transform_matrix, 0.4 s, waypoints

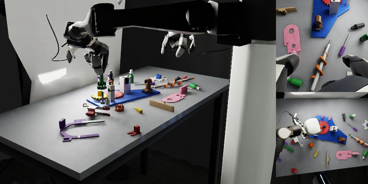R 422 -260 179, 7 57 -82, 99 -13 0, 80, tips -8 -124 80, -7 -19 89, -23 -74 14, -41 -74 7, -58 -73 -5. L 471 165 149, -30 -15 -94, 43 -90 0, 11, tips 14 -89 76, 14 -52 75, 18 -72 14, 35 -73 4, 53 -71 -3. Camera -527 1046 492, 64 -71 -31, -74 -67 0
right matrix: 0.112 0.991 0.072 0.422 0.812 -0.133 0.568 -0.260 0.573 -0.005 -0.820 0.179; gripper: 0.080; thumb: -0.008 -0.124 0.080; index: -0.007 -0.019 0.089; middle: -0.023 -0.074 0.014; ring: -0.041 -0.074 0.007; little: -0.058 -0.073 -0.005
left matrix: 0.851 0.429 -0.303 0.471 0.403 -0.903 -0.149 0.165 -0.337 0.005 -0.941 0.149; gripper: 0.011; thumb: 0.014 -0.089 0.076; index: 0.014 -0.052 0.075; middle: 0.018 -0.072 0.014; ring: 0.035 -0.073 0.004; little: 0.053 -0.071 -0.003

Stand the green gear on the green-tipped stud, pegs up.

right matrix: 0.113 0.991 0.075 0.422 0.805 -0.135 0.578 -0.260 0.582 -0.005 -0.813 0.179; gripper: 0.085; thumb: -0.008 -0.123 0.081; index: -0.008 -0.019 0.089
left matrix: 0.850 0.425 -0.311 0.471 0.399 -0.905 -0.145 0.164 -0.343 -0.001 -0.939 0.143; gripper: 0.000; thumb: 0.014 -0.090 0.076
